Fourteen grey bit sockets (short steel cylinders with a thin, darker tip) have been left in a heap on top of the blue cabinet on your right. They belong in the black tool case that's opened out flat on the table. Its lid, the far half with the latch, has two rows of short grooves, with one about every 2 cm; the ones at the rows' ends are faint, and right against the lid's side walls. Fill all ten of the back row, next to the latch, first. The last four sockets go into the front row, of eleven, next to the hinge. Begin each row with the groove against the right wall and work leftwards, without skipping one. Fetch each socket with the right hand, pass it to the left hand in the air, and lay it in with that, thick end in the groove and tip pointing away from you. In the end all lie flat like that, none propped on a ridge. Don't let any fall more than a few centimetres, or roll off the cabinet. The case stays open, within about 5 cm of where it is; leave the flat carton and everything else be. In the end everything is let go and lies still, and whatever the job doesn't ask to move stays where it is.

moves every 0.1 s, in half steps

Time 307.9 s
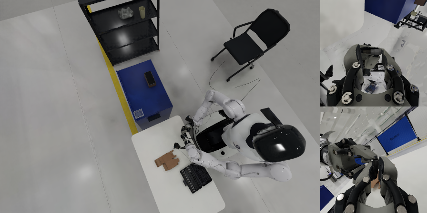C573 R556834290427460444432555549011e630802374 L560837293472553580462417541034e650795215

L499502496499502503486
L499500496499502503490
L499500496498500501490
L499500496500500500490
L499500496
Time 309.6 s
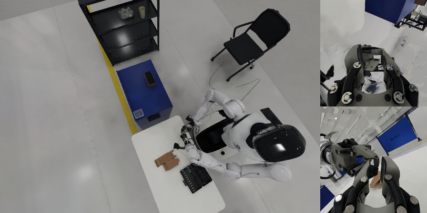C573 R558834291428460444432555549019e631802374 L559837292472553580463417542032e650794214

R520514523 L515480457496504501490
R510508530501506502500e528504503 L519492437487512506490
R496500537499510504500e530506502 L518504430480520511490
R484494541499514504500 L518516428477524512490
R479490539498514505500 L518522428477526512490
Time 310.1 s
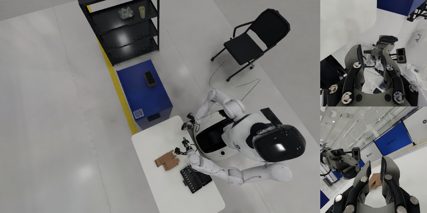C573 R558834299425457450434553553019e636802375 L564837276480561576476421557032e651792202

R478486535498512505500 L517524431475526513490
R476486534499512504500e521504499 L515526427475526513490
R476486534499512503500e525504500 L516526429475528513490
R476486536499512503500 L516526429472528512490
R486492522499506503500 L515526432473528513490
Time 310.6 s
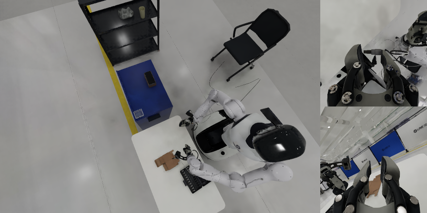C573 R552830307422454458438552558019e639803375 L569843260489575565502435576032e650786195

R496496508 L515524432473528513490
Re520508495 L515524433475526513490
Re523510492 L515522438475528513490
R499502504 L517524437472528512490
L517522437473528513490
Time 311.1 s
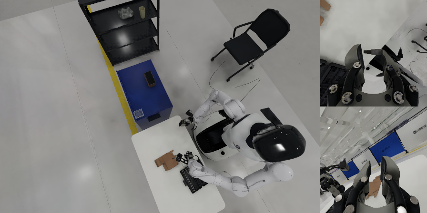C573 R552830307422454458438552558019e641804374 L572849244493587548529456585032e650781189

L517520437475528513490
L516522435475528513490
Re521508493 L514522436475528513490
Re523508492 L516522435475528513490
R499502504 L517522437475528513490
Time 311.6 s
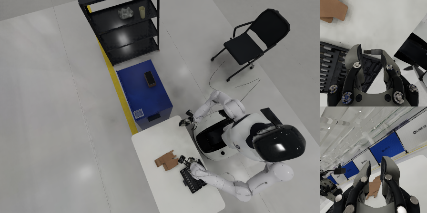C573 R552830307422453458438552558019e643805374 L576855228492595529555480581032e653778182

L517524437475528513490e514480468
L516524435475528513490e516480467
L517524431473528513490
L519526432475526513490
Re516506492 L520528434475526513490
